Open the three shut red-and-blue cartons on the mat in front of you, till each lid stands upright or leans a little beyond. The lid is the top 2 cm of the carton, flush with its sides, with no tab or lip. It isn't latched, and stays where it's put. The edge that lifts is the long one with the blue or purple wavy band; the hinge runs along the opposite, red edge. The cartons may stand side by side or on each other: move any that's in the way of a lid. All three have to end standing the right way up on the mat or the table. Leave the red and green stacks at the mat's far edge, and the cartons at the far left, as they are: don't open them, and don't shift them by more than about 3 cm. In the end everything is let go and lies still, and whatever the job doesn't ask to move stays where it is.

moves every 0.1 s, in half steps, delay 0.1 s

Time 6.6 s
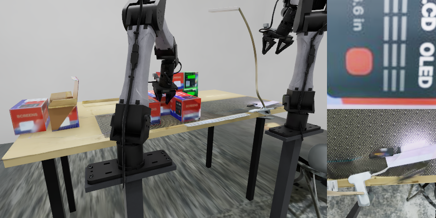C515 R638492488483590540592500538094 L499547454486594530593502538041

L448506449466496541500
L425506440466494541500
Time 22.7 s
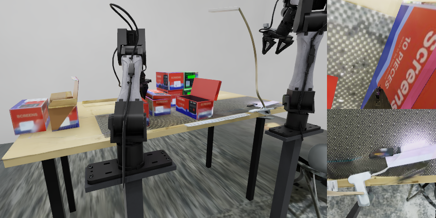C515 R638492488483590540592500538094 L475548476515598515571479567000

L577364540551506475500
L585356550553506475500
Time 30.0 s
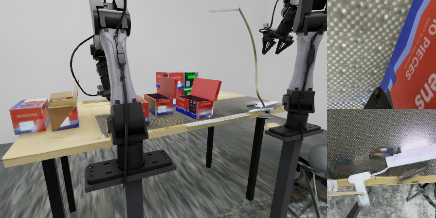C515 R638492488483590540592500538094 L451551434520598500581484557000

L516504530513498507500
L525500524509498504500
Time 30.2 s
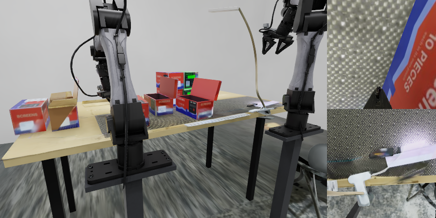C515 R638492488483590540592500538094 L450552436519598503581483557000

L532498522507500504500
L534482522507500504500
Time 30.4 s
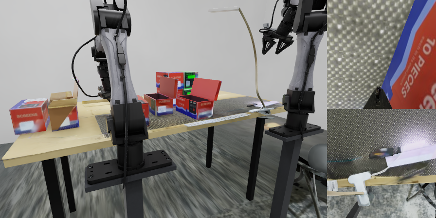C515 R638492488483590540592500538094 L452552436518598503581483557000

L534470522507500504500
L538454523508498500500
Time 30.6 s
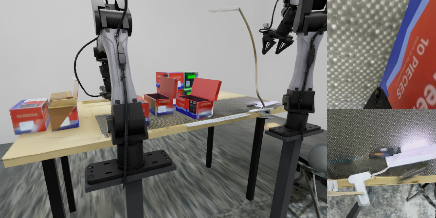C515 R638492488483590540592500538094 L452553436516599502581485557000

L545440527509500498500
L547422527512500492500
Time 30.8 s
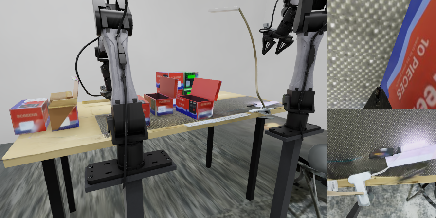C515 R638492488483590540592500538094 L453551437516599501581486557000

L548410525513500487500
L554402523514500483500
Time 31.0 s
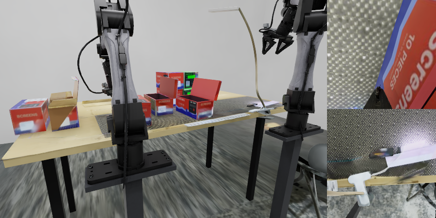C515 R638492488483590540592500538094 L455547439516599503581485557000

L561396520515500479500
L572394518513500478500
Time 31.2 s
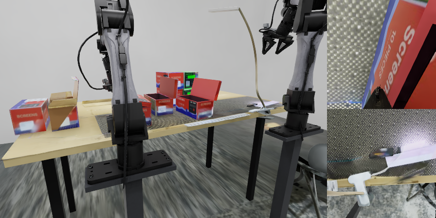C515 R638492488483590540592500538094 L456542440519598504580482557000

L585394521514502476500
L601406525514502476500
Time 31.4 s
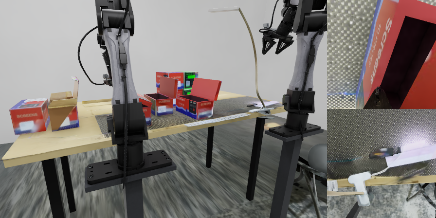C515 R638492488483590540592500538094 L458536442521598506580479556000

L611420525512502476500
L616440524509500479500
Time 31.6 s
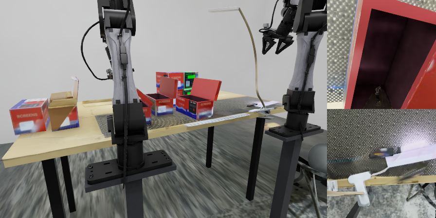C515 R638492488483590540592500538094 L465532445525596508580474555000

L609452525506498483500
L591462523507496489500
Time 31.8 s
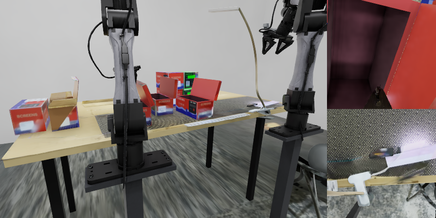C515 R638492488483590540592500538094 L473530446528596508580472554000

L575470521506496491500
L550474515506496493500
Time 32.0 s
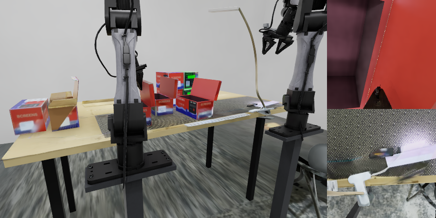C515 R638492488483590540592500538094 L478530447529595508579471554000

L534474514508496494500
L524476514508496494500
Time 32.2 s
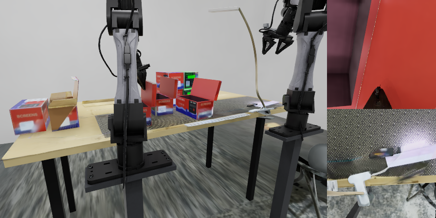C515 R638492488483590540592500538094 L479529447529595508579472555000

L522476513508498494500
L522476513508500494500
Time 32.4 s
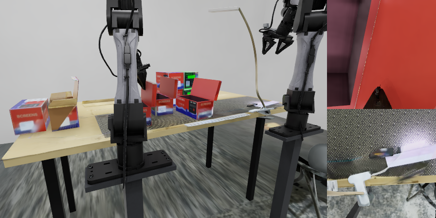C515 R638492488483590540592500538094 L479529447529595508578472555000

L522478513508500494500
L521482509507500495500
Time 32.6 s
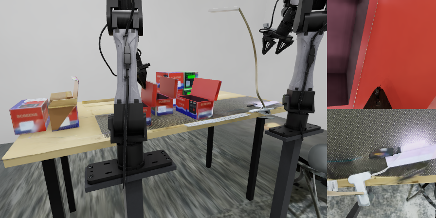C515 R638492488483590540592500538094 L480528449530595510578470555000

L516490504
L508492502
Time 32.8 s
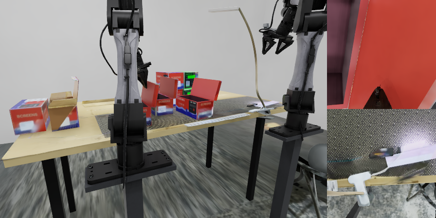C515 R638492488483590540592500538094 L482527449531595510577469555000

L502492502
L498492502
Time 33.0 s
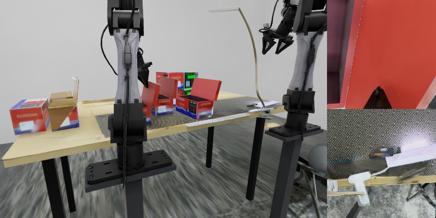C515 R638492488483590540592500538094 L482527449532594510577468555000

L498494502
L498494502
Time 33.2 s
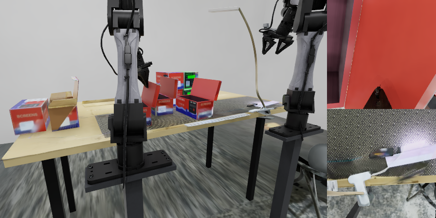C515 R638492488483590540592500538094 L482527449532594510577468555000

hold
hold
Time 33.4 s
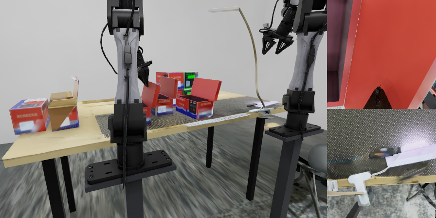C515 R638492488483590540592500538094 L482526449532594512577467555000

L498506500
L498508498
